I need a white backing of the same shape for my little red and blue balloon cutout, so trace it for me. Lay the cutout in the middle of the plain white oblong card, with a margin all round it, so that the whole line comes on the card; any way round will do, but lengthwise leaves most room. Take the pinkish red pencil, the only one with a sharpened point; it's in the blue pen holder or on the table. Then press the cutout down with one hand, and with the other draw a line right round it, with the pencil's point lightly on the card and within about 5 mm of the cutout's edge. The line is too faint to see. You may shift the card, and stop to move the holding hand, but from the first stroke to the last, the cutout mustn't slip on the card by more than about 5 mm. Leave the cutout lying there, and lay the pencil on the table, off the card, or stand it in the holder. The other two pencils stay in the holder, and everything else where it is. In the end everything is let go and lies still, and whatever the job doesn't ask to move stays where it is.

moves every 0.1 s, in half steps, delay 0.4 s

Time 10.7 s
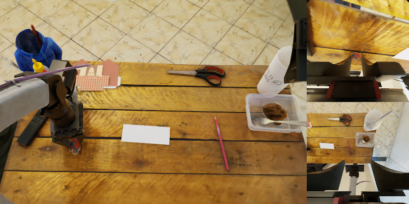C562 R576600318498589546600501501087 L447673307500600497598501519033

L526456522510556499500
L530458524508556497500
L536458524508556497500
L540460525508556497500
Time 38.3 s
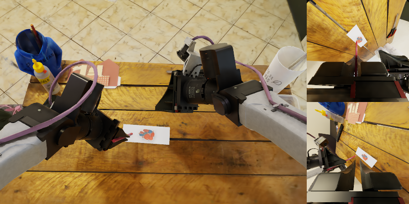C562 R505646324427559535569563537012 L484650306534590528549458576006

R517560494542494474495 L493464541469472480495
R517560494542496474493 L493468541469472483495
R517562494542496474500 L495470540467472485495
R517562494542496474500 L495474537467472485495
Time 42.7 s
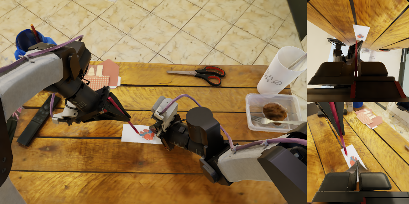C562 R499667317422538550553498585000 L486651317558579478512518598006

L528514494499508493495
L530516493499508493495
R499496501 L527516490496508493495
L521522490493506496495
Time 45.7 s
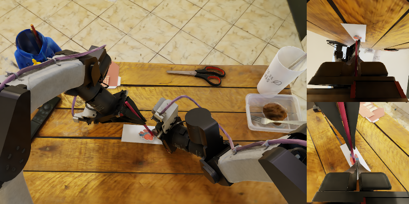C562 R501670316424544549555501584000 L495657317560576474521516596006

R506522491491500494500 L490506501
R506522491493500496500 L492506503
R506522491493500496500 L492506503
R506522491493500496500 L492506503
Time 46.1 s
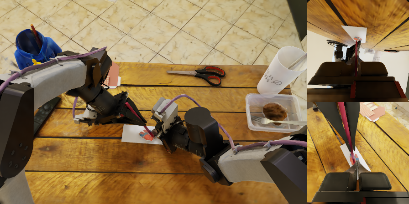C562 R501670316425545548555502584000 L495658317561575473521518596006

R506522491493500496500 L492506503
R506522491493500496500 L493506501
R506520491493500496500 L493506501
R506520491493500496500 L494506500
R506518494493500496500 L494506500
R506518494494500497500 L494506500
R504516496494500497500 L496504499
R506518494494500497500 L496504499
R504518493494500497500 L496504499
R504518493494500497500 L496504499
R507520493493500496500 L496504499
R507520493493500496500 L496504499
R506518494494500497500 L497504500
R506516494496500496500 L497502500
R504518493494498497500
R506518494494500497500
R506518494496500496500 L499502499
R507518493493500496500 L499502496497502503495
R507518493493500496500 L499502493
R506516494496500496500 L499502493
R506516494 L497502492496502504495
R506518494496500496500 L496502490494502506495
R506516494496500496500 L494502489494500506495
R506516494496500496500 L493502493496500504495
R506516494496500496500 L491502494496500504495
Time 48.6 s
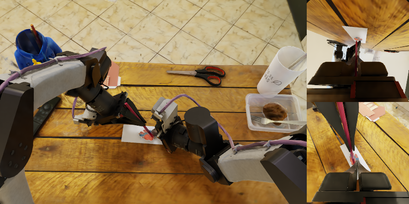C562 R501670316425545548555502584000 L495658316560575472520519596006

R506516494496500496500 L489502494494498506495
R506518494496500496500 L487502496496498504495
R506516494496500496500 L489502497496498504495
R506518494496500496500 L491502497
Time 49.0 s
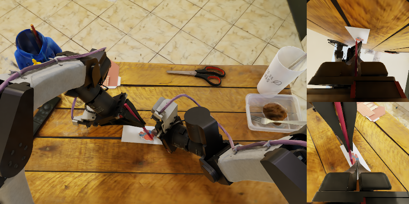C562 R501670316425545548555502584000 L494658315560575471520521596006

R506516494496500496500 L494502497
R506518494496500496500 L497502497
R506516494496500496500 L497502497
R506518494496500496500 L497502497
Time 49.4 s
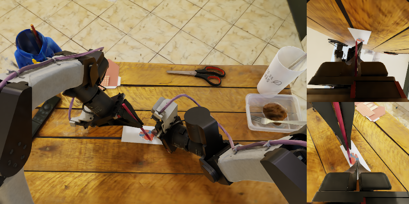C562 R501670316425545548555502584000 L493658315559575470518523596006

R506516494496500496500
R506518494496500496500
R506518494496500496500
R506518494496500496500
R507518493496500496500
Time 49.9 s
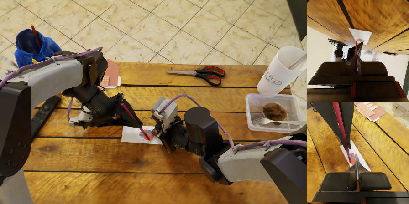C562 R501670316425545548555502584000 L492658315559575470518524595006

R507518493496500496500
R507518493494500494500
R507520493494500494500
R506516494
R506516494 L500502492497502503495
R506516494496500496500 L500502483493504504495
R506516494 L500502486494504506495
R506516494496500496500 L503502491
R506516494496500496500 L507498499
R506518494496500496500 L507498499
R506516494496500496500 L507498499
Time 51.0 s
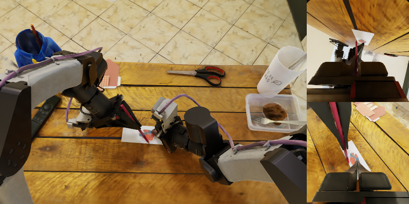C562 R501670316425545548555502584000 L491659313557576467517528594006

R506516494496500496500 L506498500501500499495
R506516494496500496500 L503498503
R506516494496500496500 L501498504
R506516494496500496500 L497498506500498497495
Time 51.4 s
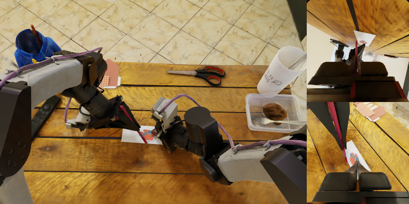C562 R501670316425545548555502584000 L491659313556576467517529594006

R506516494496500496500 L494498509500496497495
R506516494496500496500 L492498511
R506516494496500496500 L487498513500494497495
R506516494496500496500 L487498513500494497495
R506518494496500496500 L485498516500492497495
R506518494496500496500 L485498518501492499495
R506516494496500496500 L483498520501490499495
R507518493496500496500 L486498517503492497495
R506516494496500496500 L489498517503492497495
R506518494496500496500 L490498516503494497495
R506518494496500496500 L492498514503494497495
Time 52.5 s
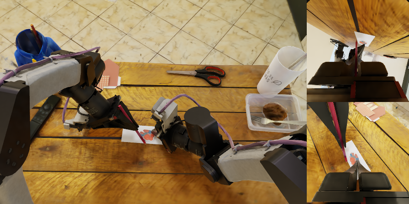C562 R501670316425545548555502584000 L490659313556576467516529594006

R506518494496500496500 L492498514503494497495
R507518493496500496500 L492498514503494497495
R507518493496500496500 L494498511
R507520493494500494500 L497498509
R507520493494500494500 L497498509
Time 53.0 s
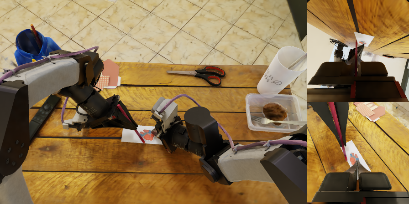C562 R501670316425545548555502584000 L489659314557576468515529594006

R507516493496500496500 L499498507
R507516493496500496500 L500498506
R507516493496500496500 L501498507
R507516493496500496500 L503498506
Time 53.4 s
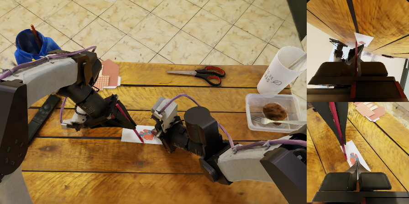C562 R501670316425545548555502584000 L488659314557576468513530594006

R507516493496500496500 L501498504
R507516493 L501498504
R507516493496500496500 L501498504
R507516493496500496500 L501498504
R507516493496500496500 L501498504
R507516493496500496500 L501498504
R507516493496500496500 L501498504
R507516493496500496500 L503498503
R506516491496500496500 L503498503
R506516491496500496500 L504488499
R507516493496500496500 L507478496504502499495
R507516493496500496500 L508470494506502497495
R506516491496500496500 L510460496508504497495
R506516491496500496500 L518460493511506494495
R507516490496498496500 L528462491513508493495
R507516490494498497500 L540466486510512490495
R507516490 L545472477504514490495
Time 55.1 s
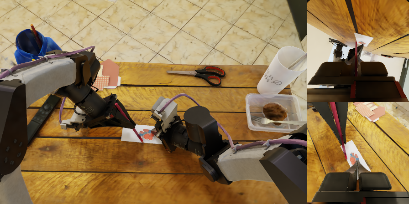C562 R501670316425545548555502584000 L488658315557576469513528595006

R507516490496498496500 L544472476501512490495
R507516490494498497500 L544474479503512489495
R507516490494498497500 L545476480503512486495
R507516490494498497500 L549478481503512486495
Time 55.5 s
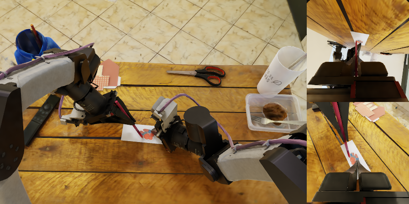C562 R501670316425545548555502584000 L489658317556579474515521597006

R507516490494498497500 L549478481503512486495
R507516490494498497500 L547480481503512486495
R506516489494498497500 L541482484501510487495
R506516489494498497500 L532486484497508489495
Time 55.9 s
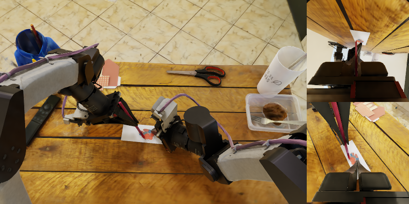C562 R501670316425545548555502584000 L490658316555579474517520597006

R506516489494498497500 L530488484494506489495
R506516489494498497500 L530488484496506490495
R506516489494498497500 L530488484496506490495
R506516489494498497500 L530488484496506490495
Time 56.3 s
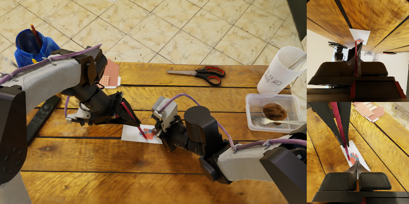C562 R501670316425545549555501583000 L491658316555579474518519597006

R506516489494498497500 L530488484496506490495
R506516489494498497500 L530488484496506490495
R506516489494498497500 L528488486496506490495
R506516489494498497500 L527488487496504490495
R506516489494498497500 L514490489491502492495
R506516489494498497500 L506490491493500493495
R506516489494498497500 L504492496496500496495
R506516489494498497500 L501492496
R506516489494498497500 L500494497
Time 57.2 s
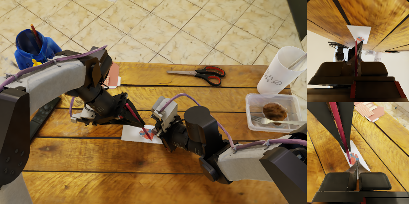C562 R501670316425545549555501583000 L495657315557578474521517596006

R506516489494498497500
R506516489494498497500
R506516489494498497500
R506516489494498497500
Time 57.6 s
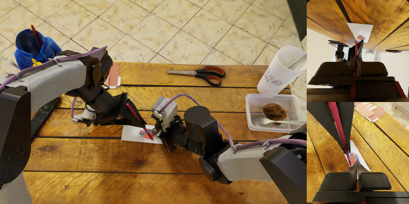C562 R501670316425545549555501583000 L495657315558576472521519596006

R506516489494498497500 L496504501499500501495
R506516489494498497500 L493510504499498501495
R506516489494498497500 L492512506
R506516489494498497500 L489518506496496501495
R506516489494498497500 L489520506494496503495
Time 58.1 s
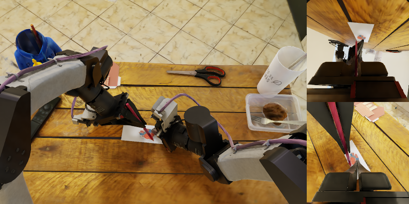C562 R501670316425545549555501583000 L495656314558576472521519596006

R506516489494498497500 L487518504494496503495
R506516489494498497500 L484512504494496503495
R506516489494498497500 L487508504
R506516489494498497500 L490508504
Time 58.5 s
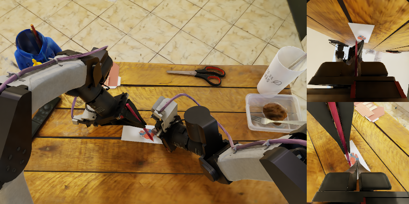C562 R501670316425545549555501583000 L495657314558576471521521596006

R506516489494498497500 L492508506
R506516489494498497500 L492508503
R506516489494498497500 L492508503
R506516489494498497500 L492508503
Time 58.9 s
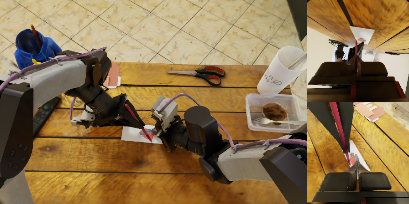C562 R501670316425545549555501583000 L494658314558576470520523595006

R506516489494498497500 L493506501
R506516489494498497500 L494506500
R506516489494498497500 L497506500
R506516489494498497500 L497506500
R506516489494498497500 L497506500
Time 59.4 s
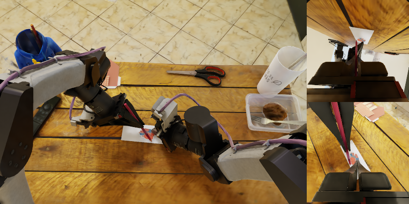C562 R501670316425545549555501583000 L494658315559575470519523595006

R506516489494498497500 L497506500
R506516489494498497500 L497506500
R506516489494498497500 L497504500
R506516489494498497500 L497504500
R506516489494498497500
R506516489494498497500
R506516489494498497500
R506516489494498497500
R506516489494498497500
R506516489494498497500
R506516489494498497500
R506516489494498497500 L497502500
R506516489494498497500 L496502501
R506516489494498497500 L494502503500498503495
R506516489494498497500 L493502501
R506516489494498497500 L493502501
R506516489494498497500 L493502501
R506516489494498497500 L490502501500496503495
R506516489494498497500 L489502500
R506516489494498497500 L486502500497496503495
R506516489494498497500 L486502497496496504495
R506516489494498497500 L486502497496496504495
R506516489494498497500 L486502497496496504495
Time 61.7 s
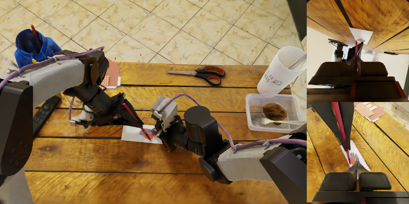C562 R501670316425545549555501583000 L493658316559575470519523595006

R506516489494498497500 L486502497496496504495
R506516489494498497500 L486502497496496504495
R506516489494498497500 L486502500496496504495
R506516489494498497500 L486502500497496503495
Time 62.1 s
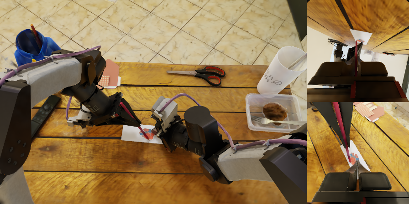C562 R501670316425545549555501583000 L491658316559575470517525595006

R506516489494498497500 L484502502497496503495
R506516489494498497500 L486502503497496503495
R506516489494498497500 L487502501
R506516489494498497500 L487502501499496504495
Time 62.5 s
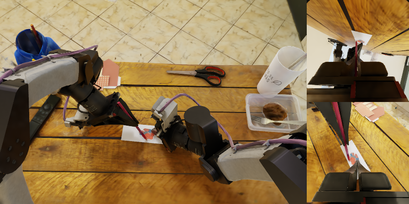C562 R501670316425545549555501583000 L489658316559575470515527595006

R506516489494498497500 L487502501
R506516489494498497500 L487502501499496504495
R506516489494498497500 L489502500
R506516489494498497500 L492502500
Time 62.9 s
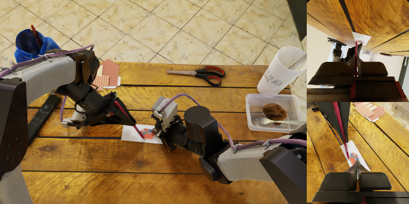C562 R501670316425545549555501583000 L488658317560575470513528595006

R506516489494498497500 L493502499
R506516489494498497500 L493502499
R506516489494498497500 L493502499
R506516489494498497500 L493502499
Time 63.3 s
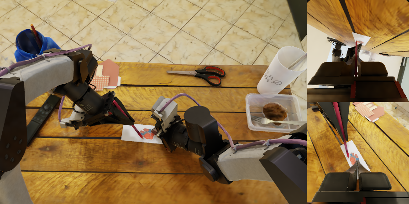C562 R501670316425545549555501583000 L487659317560575470512528595006

R506516489494498497500 L496502499
R506516489494498497500 L496502499
R506516489494498497500 L496502499
R506516489494498497500 L496502499
R506516489494498497500 L497502497
R506516489494498497500
R506516489494498497500
R506516489494498497500
R506516489494498497500
R506516489494498497500
R506516489494498497500
R506516489494498497500
R506516489494498497500
R506516489494498497500
R506516489494498497500 L496502501
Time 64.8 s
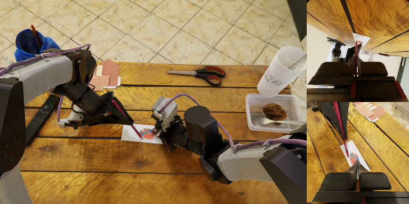C562 R501670316425545549555501583000 L486658317559575471510529595006

R506516489494498497500 L493502501500498500495
R506516489494498497500 L493502501
R506516489494498497500 L493502501
R506516489494498497500 L496502504
R506516489494498497500 L496502504
R506516489494498497500 L494500506
R506516489494498497500 L492500509500498500495
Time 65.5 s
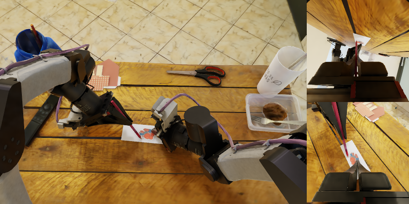C562 R501670316425545549555501583000 L486658317559575471510529595006

R506516489494498497500 L490502510501496499495
R506516489494498497500 L490502510
R506516489494498497500 L490500513
R506516489494498497500 L490500513503496500495
R506516489494498497500 L493500516
R506516489494498497500 L493500516
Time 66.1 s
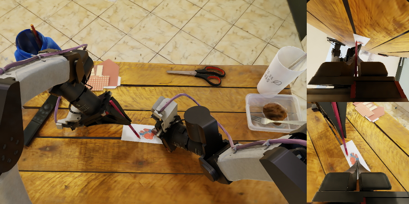C562 R501670316425545549555501583000 L485658317560575471508530595006

R506516489494498497500 L493500516
R506516489494498497500 L493500516504496499495
R506516489494498497500 L494500517506496497495
R506516489494498497500 L494500517506498497495
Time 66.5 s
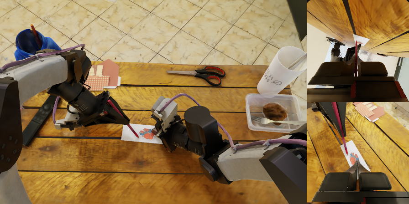C562 R501670316425545549555501583000 L484658317560575472507530595006

R506516489494498497500 L494500517507498499495
R506516489494498497500 L494500520507498499495
R506516489494498497500 L493500521507496499495
R506516489494498497500 L493500524508496497495
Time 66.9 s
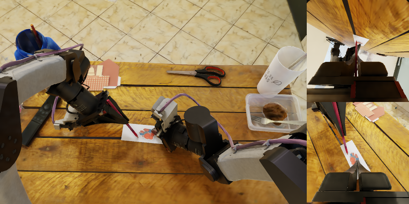C562 R501670316425545549555501583000 L483659318560575472506530595006

R506516489494498497500 L496500524508498497495
R506516489494498497500 L499500524511498497495
R506516489494498497500 L502500524511498497495
R506516489494498497500 L502500524511500497495
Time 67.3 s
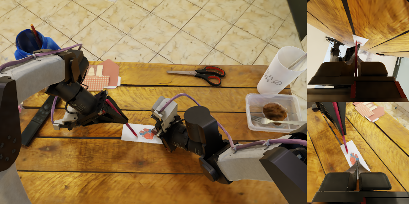C562 R501670316425545549555501583000 L482659318561575473505530595006

R506516489494498497500 L502500521510500496495
R506516489494498497500 L502500521508500497495
R506516489494498497500 L503500520508500497495
R506516489494498497500 L502500521508500497495
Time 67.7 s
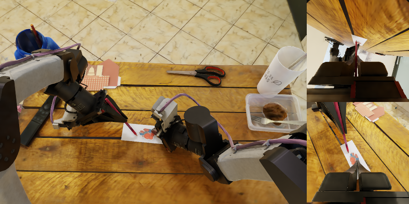C562 R501670316425545549555501584000 L482659319561575474505528596006

R506516489494498497500 L502500521508500497495
R506516489494498497500 L503500520508500497495
R506516489494498497500 L503500520508500497495
R506516489494498497500 L503500520508500497495
R506516489494498497500 L503500520508500497495
R506516489494498497500 L503500520508500497495
R506516489494498497500 L503500520508500497495
R506516489494498497500 L503500520508500497495
R506516489494498497500 L503500520508500497495
R506516489494498497500 L502500516506500497495
R506516489494498497500 L500500511504500499495
R506516489494498497500 L500500508
R506516489494498497500 L500498508503500500495
R506516489494498497500 L500498508
R506516489494498497500 L500498508
R506516489494498497500 L499498510
R506516489494498497500 L500498511
R506516489494498497500 L500498511
R506516489494498497500 L499498510
R506516489494498497500 L499496510
R506516489494498497500 L499498510
R506516489494498497500 L500498508
R506516489494498497500 L503498506
R506516489494498497500 L503498503
R506516489494498497500 L504498501
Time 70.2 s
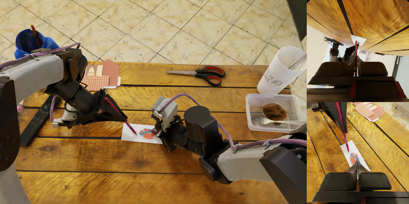C562 R501670316425545549555501584000 L482658320560576475505527596006

R506516489494498497500 L504500501
R506516489494498497500 L504500499
R506516489494498497500 L504500499
R506516489494498497500 L504500499
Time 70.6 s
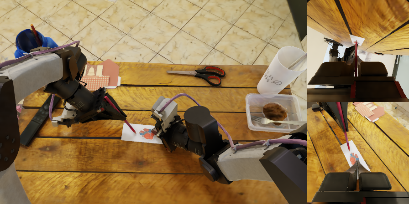C562 R501670316425545549555501584000 L481658321560577476504527596006

R506516489494498497500 L504500499
R506516489494498497500 L504500499
R506516489494498497500 L504498499
R506516489494498497500 L504498499
R506516489494498497500 L504498499
R506516489494498497500 L504482501507500496495
R506516489494498497500 L504466504513500496495
R506516489494498497500 L504454504517500494495
R506516489494498497500 L504442504521500496495
R501508493497498500500 L504444501517500494495
R500500497501498501500 L508448497513500493495
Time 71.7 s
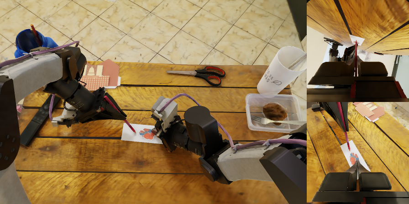C562 R501670316425545549555501584000 L481658321560576476504526596006

R497492500506498506500 L511454494508500489495
R494486503507498507500 L513454496508498489495
R496482504510498507500 L513452496507498487495
R494476506511498508500 L513452493507498487495
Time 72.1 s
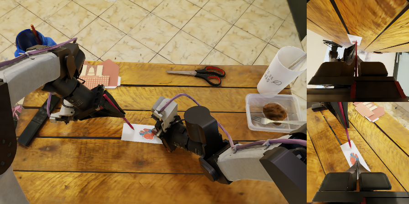C562 R501670316425545549555501584000 L480657322557580481504521598006

R493472507511500508500 L513458493506500489495
R492466511513500510500 L511472491501500490495
R490462513514500511500 L507488493497500492495
R487458516516498513500 L504496493496500496495
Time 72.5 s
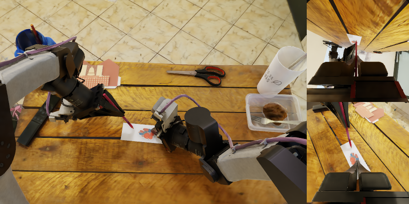C562 R501670316424543549555501584000 L480655323558580483504517598006

R489460514514500511500 L501498496
R490462513513500510500
R492464511511500508500
R490464513511500508500
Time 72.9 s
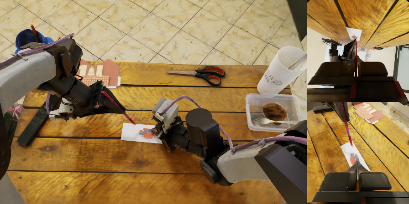C562 R501670317424541550555500584000 L482651322561577484505516599006

R490464513511498508500
R490464513511500508500
R492466511511498508500
R493470510509500506500
R494476506506500506500
